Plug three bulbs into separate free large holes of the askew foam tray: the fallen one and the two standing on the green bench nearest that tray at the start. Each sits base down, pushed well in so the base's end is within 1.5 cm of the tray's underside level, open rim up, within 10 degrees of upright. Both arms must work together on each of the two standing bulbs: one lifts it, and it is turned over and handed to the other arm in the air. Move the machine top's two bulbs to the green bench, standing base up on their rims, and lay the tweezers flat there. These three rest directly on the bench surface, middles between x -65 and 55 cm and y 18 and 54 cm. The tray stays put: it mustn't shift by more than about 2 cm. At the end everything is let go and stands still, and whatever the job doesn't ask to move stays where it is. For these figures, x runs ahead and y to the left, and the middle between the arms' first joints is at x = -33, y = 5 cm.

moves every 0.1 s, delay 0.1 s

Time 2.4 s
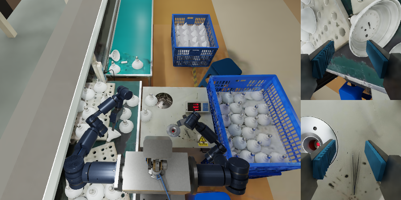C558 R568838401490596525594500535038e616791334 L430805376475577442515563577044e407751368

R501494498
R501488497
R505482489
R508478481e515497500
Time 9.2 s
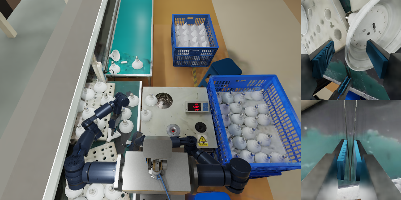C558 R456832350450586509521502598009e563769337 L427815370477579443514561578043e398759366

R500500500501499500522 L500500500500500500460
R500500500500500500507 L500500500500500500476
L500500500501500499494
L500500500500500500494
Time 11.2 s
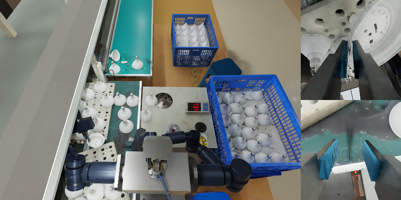C558 R463814349451586510521501598031e568762344 L387794346529578445594466500007e341753331

L477507478517516485494e468466445
L487509488509507493494
L496512496502501498494
L499508501
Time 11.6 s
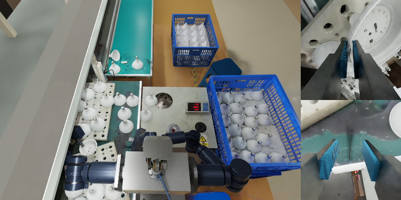C558 R463814349451586510521501598031e568762344 L381798341534581453586453481007e332747316

L500505501
hold
hold
hold
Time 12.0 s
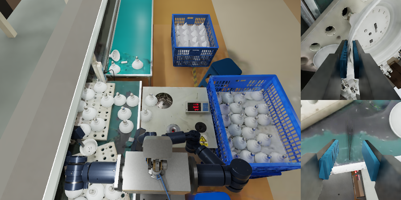C558 R463814349451586510521501598031e569763345 L381799342534582453587454481007e332748315

hold
R507494507498503503529 L500500499500501501494
R513489515495505506529 L500501500500501502494
R526480529492510512511 L500504501
R536471539489514516500 L500506502500500502494
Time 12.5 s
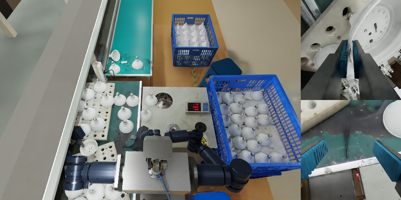C558 R468808355442581508528510595060e578767347 L381800342532582453587455480007e332748316

R540469544488515517500 L500508502
R541468545487515518500e555528496 L501508502
R542468544487515519500e550527490 L501508501e499499500
R541469544487516519500 L500508500e499498498
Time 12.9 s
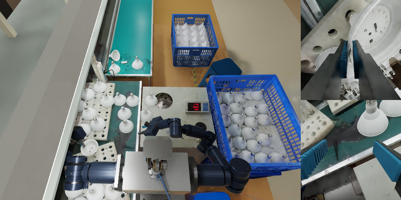C558 R486794374423563510542537583060e601777347 L381803343531583453587456480007e332749316

R535466546487517519500 L500509498503500502494
R530464547486517520500 L502511496504500502494
R524462550485518522500 L501509496503500502494
R519461552485518522500 L500506497
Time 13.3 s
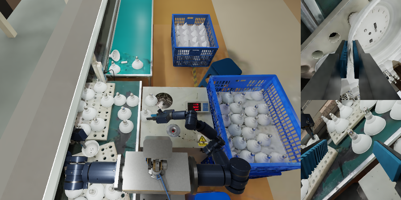C558 R500777394411540522545567560060e613784342 L382807341530585457588458479007e331749314

R518459552485518522500 L500503498
R517459552485519523500
R516461550486518522500
R516461549486517521500
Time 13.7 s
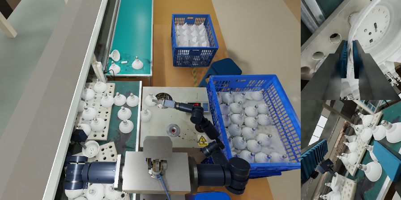C558 R508760417411515542530590531060e611787339 L381808341530585457588458478007e331748312

R512471536490513516500
R507482523494508510500
R503491511497504505500
R500498502
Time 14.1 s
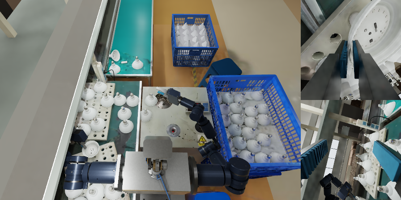C558 R512751429416505553517597517060e607788339 L381808341529586457589459478007e331748313

hold
hold
hold
L500500500501500500540
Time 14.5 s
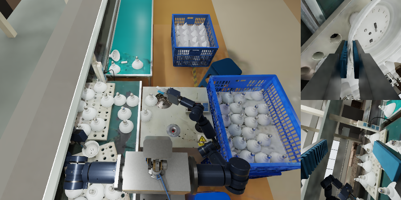C558 R512751429416505554517597517060e606788339 L381808341529586457589459478007e331748312

L500500500501500500540
L500500500500500500540
L500500500500500500519
hold
